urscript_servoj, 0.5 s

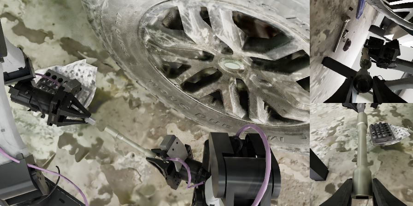R joints 31 149 43 64 -59 -27, 230 75 236, -11 93 -35, 98 4 -19, 21. L joints 51 160 75 -73 52 48, 219 286 249, 24 -94 -23, 46 -9 88, 21. Camera 68 -33 1138, 30 19 -93, 54 -84 0
servoj([0.5404, 2.5981, 0.7451, 1.1097, -1.0223, -0.4627]) # right
rq_move(194) # right
servoj([0.8831, 2.7884, 1.3006, -1.2816, 0.9095, 0.8307]) # left
rq_move(196) # left

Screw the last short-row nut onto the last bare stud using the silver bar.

servoj([0.5404, 2.5996, 0.7451, 1.1050, -1.0229, -0.4612]) # right
rq_move(255) # right
servoj([0.8839, 2.7830, 1.2958, -1.3045, 0.9303, 0.8511]) # left
rq_move(255) # left
